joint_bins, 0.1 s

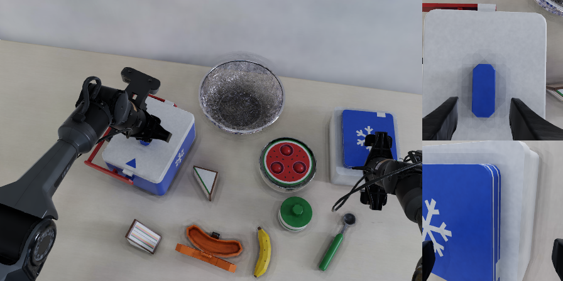R joints 9 107 -66 3 23 85, 445 -291 87, 48 1 -88, -87 -5 -48, 100. L joints -7 103 -82 -4 52 10, 424 213 166, 34 -9 -94, -29 -96 -1, 45. Camera 8 -3 963, 45 7 -89, 16 -99 0

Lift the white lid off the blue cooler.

128 130 125 128 129 131 255 128 128 128 128 128 128 117
